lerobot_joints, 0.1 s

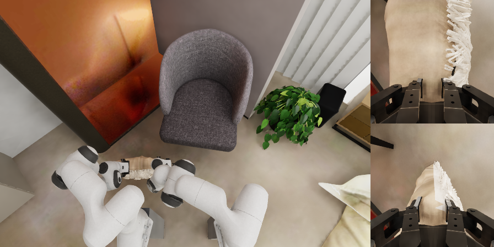R joints 63 96 -11 -74 28 183 78, 413 197 393, 28 10 -96, -96 -6 -28, 31. L joints 50 88 -6 -106 38 202 57, 393 434 404, 29 -17 -94, -96 -6 -29, 22. Camera -82 -36 1961, 48 2 -88, 1 -100 -2
{"right_j1.pos": 63.3, "right_j2.pos": 95.9, "right_j3.pos": -10.9, "right_j4.pos": -74.1, "right_j5.pos": 28.2, "right_j6.pos": 182.8, "right_j7.pos": 78.2, "right_grip.pos": 36, "left_j1.pos": 50.0, "left_j2.pos": 88.0, "left_j3.pos": -6.3, "left_j4.pos": -105.8, "left_j5.pos": 37.7, "left_j6.pos": 201.5, "left_j7.pos": 57.1, "left_grip.pos": 26}

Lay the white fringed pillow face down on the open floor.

{"right_j1.pos": 62.1, "right_j2.pos": 92.5, "right_j3.pos": -9.2, "right_j4.pos": -78.6, "right_j5.pos": 27.8, "right_j6.pos": 184.1, "right_j7.pos": 76.1, "right_grip.pos": 85, "left_j1.pos": 50.0, "left_j2.pos": 88.0, "left_j3.pos": -6.3, "left_j4.pos": -105.8, "left_j5.pos": 37.7, "left_j6.pos": 201.6, "left_j7.pos": 57.2, "left_grip.pos": 0}
